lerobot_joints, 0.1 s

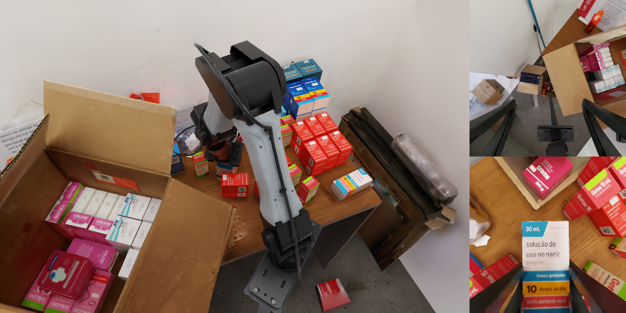R joints -28 124 50 -1 19 43, 284 -446 82, 6 -40 -91, -96 -27 6, 50. L joints 14 76 98 -85 6 11, 268 277 491, 45 1 -89, 3 -100 0, 98. Camera -21 -11 831, 32 -49 -81, -84 -54 -1
{"right_j1.pos": -28.4, "right_j2.pos": 123.7, "right_j3.pos": 50.0, "right_j4.pos": -1.4, "right_j5.pos": 18.7, "right_j6.pos": 42.6, "right_grip.pos": 51, "left_j1.pos": 13.7, "left_j2.pos": 76.5, "left_j3.pos": 97.8, "left_j4.pos": -85.1, "left_j5.pos": 5.6, "left_j6.pos": 10.7, "left_grip.pos": 100}

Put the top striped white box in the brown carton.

{"right_j1.pos": -25.5, "right_j2.pos": 111.3, "right_j3.pos": 57.3, "right_j4.pos": -17.0, "right_j5.pos": 19.3, "right_j6.pos": 44.9, "right_grip.pos": 46, "left_j1.pos": 13.7, "left_j2.pos": 76.5, "left_j3.pos": 97.8, "left_j4.pos": -85.1, "left_j5.pos": 5.6, "left_j6.pos": 10.7, "left_grip.pos": 100}
